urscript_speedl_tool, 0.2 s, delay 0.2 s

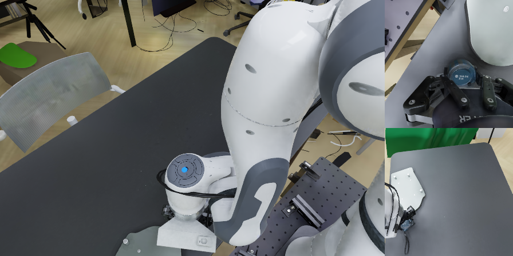R -12 763 210, 0 100 -1, -99 0 13, 61. Camera 781, 0 81 59, 100 0 0

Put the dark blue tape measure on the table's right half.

speedl(in_tool([-0.028, -0.005, -0.177, -0.01, 0.02, 0.00]), a=5)
rq_move(194)
